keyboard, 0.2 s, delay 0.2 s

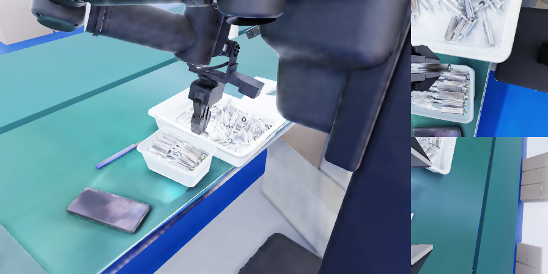R 146 352 1085, -74 57 35, 43 1 90, 107. L -16 465 696, -20 98 -10, -47 -19 -86, 14. Camera 571, 0 58 81, 100 0 0

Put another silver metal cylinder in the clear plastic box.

L> f1 s7 e1 x14
